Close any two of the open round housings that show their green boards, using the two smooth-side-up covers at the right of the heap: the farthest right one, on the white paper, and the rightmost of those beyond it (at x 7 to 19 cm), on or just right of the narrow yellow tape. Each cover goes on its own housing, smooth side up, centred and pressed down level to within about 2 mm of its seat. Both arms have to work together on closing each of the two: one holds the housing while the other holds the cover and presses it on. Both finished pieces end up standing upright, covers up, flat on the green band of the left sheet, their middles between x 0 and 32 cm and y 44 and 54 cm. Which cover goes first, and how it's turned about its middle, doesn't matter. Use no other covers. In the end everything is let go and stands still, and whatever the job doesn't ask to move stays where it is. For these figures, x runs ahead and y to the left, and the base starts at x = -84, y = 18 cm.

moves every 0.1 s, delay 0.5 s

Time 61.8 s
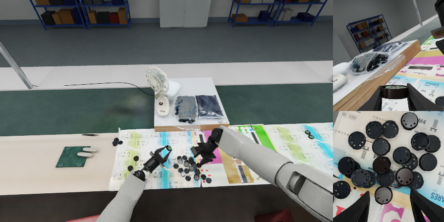C547 R544718357457588480462503592051e606623277 L505698368571489570568537437030e450651236 E500546

R499503498
R500501498
hold
R501501499
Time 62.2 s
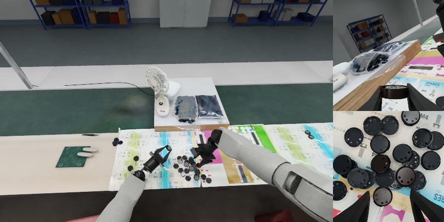C547 R544721357457588480462503592051e604624278 L505698368571489570568537437030e450651236 E500546

R501502499
R500501499
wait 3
R502504498
R504507497
R504507497
R503507498
R501507500
R500504501
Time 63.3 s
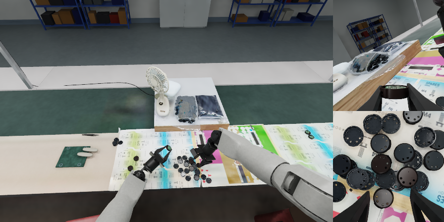C547 R544721356457588480461503592051e603624278 L505698368571489570568537437030e450651236 E500546

R498503500
R499504501
R499504500
R499504500
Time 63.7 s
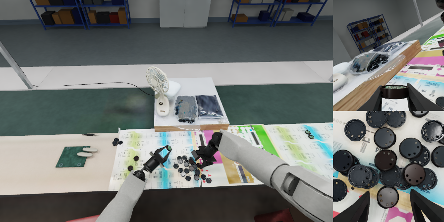C547 R546725356458588479462503592051e602625277 L505698368571489570568537437030e450651236 E500546

R499504500
R499504500
R499504500
R499504500
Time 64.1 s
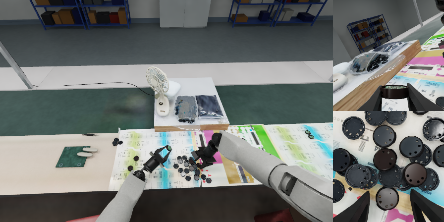C547 R545725356457588479461503592051e601625277 L505698368571489570568537437030e450651236 E500546

R499504500
R499504500
R499504500
R499504500
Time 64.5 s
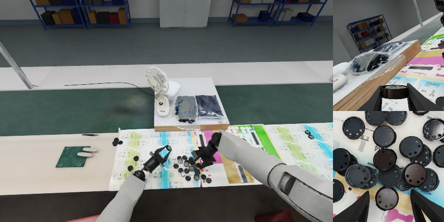C547 R545725356457588478461504592052e601625278 L505698368571489570568537437030e450651236 E500546

R500504500
R500504500
R500504500
R499504500
R499504500
R500504500501501500470
R499504500501501500470
R498504502502502501482
R498504503502502501494
R499504503502502500493
R499504503502502500493
R498493503501504501490
R498481503501506502490
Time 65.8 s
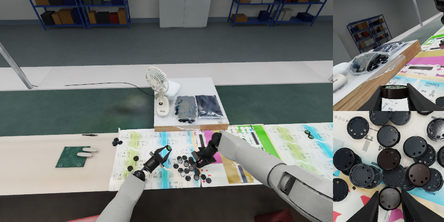C546 R546726357458588477460505592028e600626280 L505699371571489570568537437030e449652239 E500546

R500470500497509504504
R505463500494512506500
R507461502494514506500
R507462500494514506490
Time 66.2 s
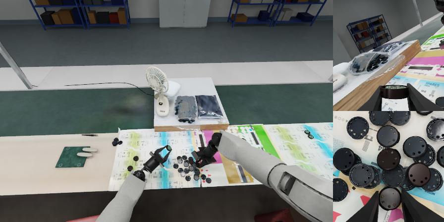C546 R546726358457588478461504592028e601626280 L505699371571489570568537437030e449652239 E500546

R505465496493513506490
R503465496493512507504
R502464497493512507500
R501462498493512507490
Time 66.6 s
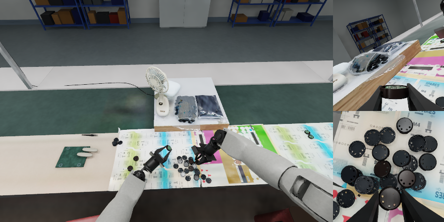C546 R544714359447583483478506597028e610626276 L505699371571489570568537437030e449652239 E500546

R499463499493513507490
R497464500494513506504
R489468503494513506500
R481471505493512507490e495510492
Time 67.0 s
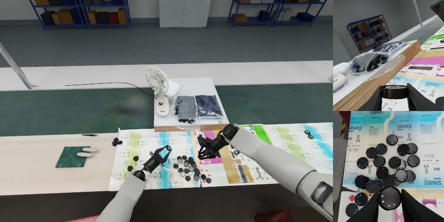C546 R545702359438578487494512599028e618625271 L505699371571489570568537437030e449652239 E500546

R473479508494512508490e484514495
R464486508494512509504
R461495507493512508500
R461498509493512508490
